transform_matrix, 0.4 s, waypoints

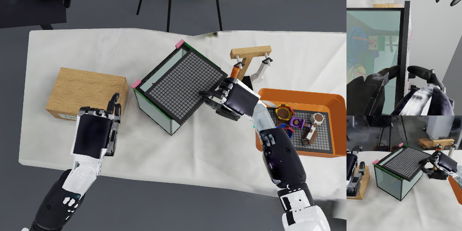R 457 -52 143, 25 96 -14, 1 14 99, 9, tips 20 8 147, 12 44 143, 0 30 93, -13 21 91, -33 33 92. L 372 135 232, 89 -39 -21, 21 -5 98, 33, tips 19 11 148, 29 64 138, 28 31 78, 40 30 74, 52 31 72. Camera 143 -19 770, 37 5 -93, 12 -99 0
right matrix: -0.969 0.014 0.248 0.457 0.248 0.136 0.959 -0.052 -0.021 0.991 -0.135 0.143; gripper: 0.009; thumb: 0.020 0.008 0.147; index: 0.012 0.044 0.143; middle: 0.000 0.030 0.093; ring: -0.013 0.021 0.091; little: -0.033 0.033 0.092
left matrix: 0.394 0.210 0.895 0.372 0.918 -0.050 -0.393 0.135 -0.038 0.976 -0.213 0.232; gripper: 0.033; thumb: 0.019 0.011 0.148; index: 0.029 0.064 0.138; middle: 0.028 0.031 0.078; ring: 0.040 0.030 0.074; little: 0.052 0.031 0.072

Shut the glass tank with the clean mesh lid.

right matrix: -0.968 0.016 0.249 0.456 0.249 0.136 0.959 -0.053 -0.018 0.991 -0.136 0.141; gripper: 0.029; thumb: 0.020 0.004 0.148; index: 0.013 0.049 0.145
left matrix: 0.394 0.210 0.895 0.372 0.919 -0.050 -0.392 0.135 -0.038 0.976 -0.213 0.232; gripper: 0.040
